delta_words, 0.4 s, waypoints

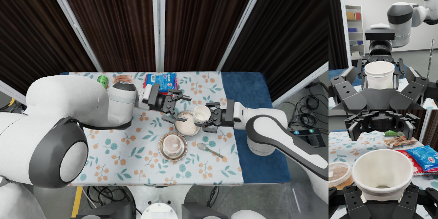R 162 763 286, -89 41 20, 22 0 98, 59. L 109 701 295, 97 2 -23, -23 3 -97, 85. Camera 882, 1 92 39, 100 -2 0

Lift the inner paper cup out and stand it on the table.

R right 0 tipaway 0 close 1 L right 1 down 8 away 3 tipnear 2 cw 1 open 1
